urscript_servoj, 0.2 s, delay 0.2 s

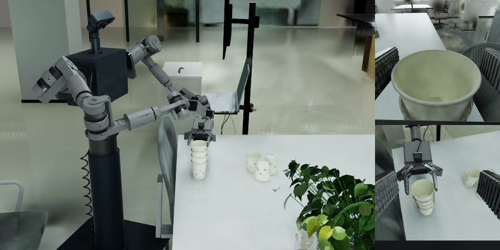R joints -39 48 51 -94 119 53 -53, 474 -71 345, 1 87 -49, 100 0 2, 78. L joints 59 79 -56 -86 -108 32 72, 430 35 172, 17 -97 -16, -98 -17 0, 79. Camera 980 -1613 899, -32 88 -34, 94 34 0
servoj([-0.6786, 0.8303, 0.8946, -1.6319, 2.0683, 0.9304, -0.9293]) # right
rq_move(8) # right
servoj([1.0305, 1.3843, -0.9725, -1.4964, -1.8932, 0.5651, 1.2568]) # left
rq_move(5) # left

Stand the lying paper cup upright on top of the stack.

servoj([-0.6810, 0.8323, 0.8924, -1.6357, 2.0690, 0.9306, -0.9283]) # right
rq_move(2) # right
servoj([0.9881, 1.2736, -0.9268, -1.6451, -1.8300, 0.4945, 1.0509]) # left
rq_move(0) # left
